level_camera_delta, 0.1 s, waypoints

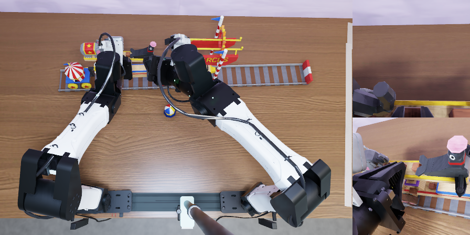R -39 616 342, -57 50 65, 79 56 26, 70. L -173 718 421, -5 47 88, 100 6 2, 13. Camera 912, 2 96 28, 100 -2 0

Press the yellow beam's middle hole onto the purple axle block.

R500500500500500500501 L499508498500500500487
